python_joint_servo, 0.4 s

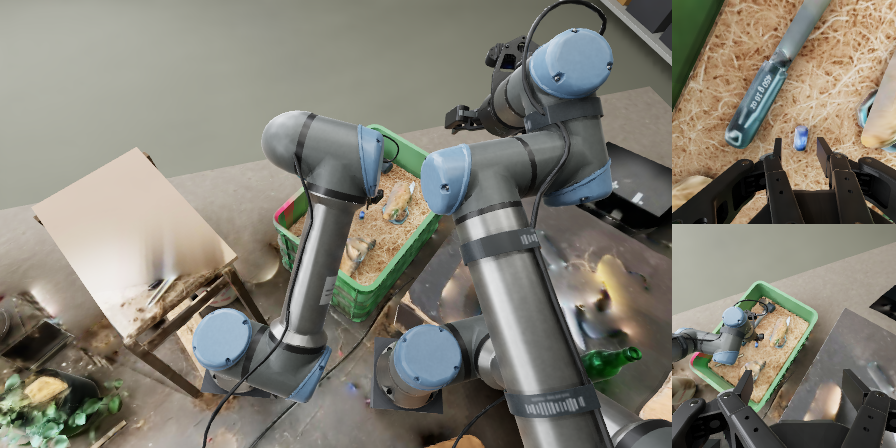R joints -72 -53 -111 -76 81 16, 378 -260 442, 51 -1 -86, -1 -100 0, 88. L joints -103 -141 -98 -31 90 -14, 583 -77 -157, 0 0 -100, 0 -100 0, 38. Camera -164 -17 973, 51 2 -86, 8 -100 2
right.servo_j([-1.252, -0.933, -1.941, -1.325, 1.410, 0.272])
right.gripper.move(0.088)
left.servo_j([-1.803, -2.463, -1.709, -0.541, 1.575, -0.245])
left.gripper.move(0.038)

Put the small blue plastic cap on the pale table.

left.servo_j([-1.806, -2.491, -1.702, -0.520, 1.574, -0.247])
